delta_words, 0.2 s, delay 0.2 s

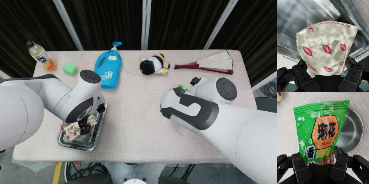R 187 764 232, -18 97 14, 79 23 -56, 55. L -266 798 149, -36 88 -32, 56 -7 -82, 76. Camera 849, 1 93 36, 100 -1 0

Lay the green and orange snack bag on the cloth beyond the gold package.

R up 1 tipaway 0 open 1 L right 2 up 21 near 6 cw 1 close 8
